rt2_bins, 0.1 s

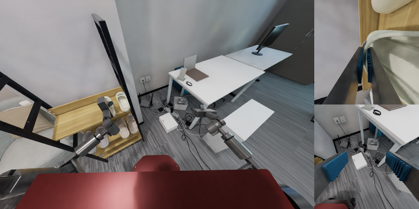R 530 -367 371, 77 0 -64, 0 -100 0, 74. L 551 414 469, 83 48 -29, -25 -14 -96, 6. Base. Camera 60 -2 1002, 64 -1 -77, -2 -100 0

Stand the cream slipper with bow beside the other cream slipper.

0 128 128 128 128 128 128 0 130 126 124 128 128 128 255 128 128 128
